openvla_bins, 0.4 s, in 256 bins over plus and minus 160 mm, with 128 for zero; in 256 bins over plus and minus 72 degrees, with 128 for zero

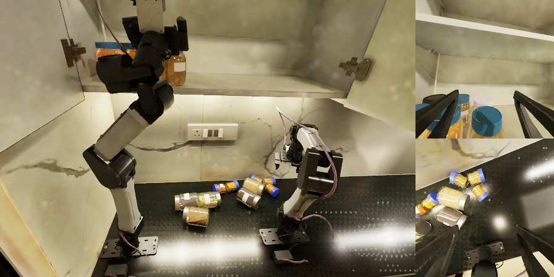R 385 149 903, 0 75 66, 97 15 -17, 89. L -114 -294 464, 6 -86 50, 100 5 -3, 89. Camera 758, 6 -88 -47

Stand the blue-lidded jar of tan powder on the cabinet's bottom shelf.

128 128 128 128 128 128 255 128 129 126 127 129 130 255
